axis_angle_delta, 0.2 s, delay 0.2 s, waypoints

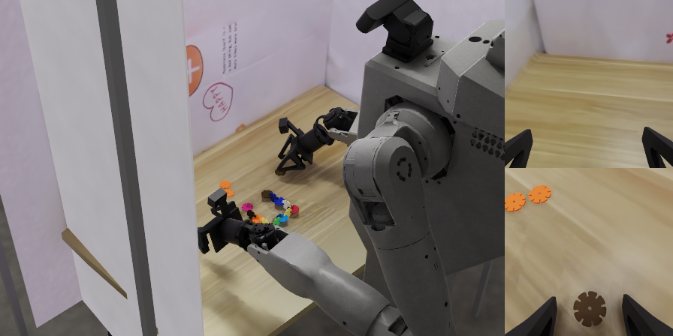R 523 -154 37, 57 46 -68, 57 -82 -7, 54. L 455 242 135, 95 0 -32, 0 -100 0, 89. Camera -574 1246 1542, 50 -57 -65, -76 -65 0

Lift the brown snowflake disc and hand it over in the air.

right position: -0.5 0.1 -2.1; rotation: -0.67 0.74 -0.13 0.5; gripper: 5.4
left position: 0.0 0.0 0.0
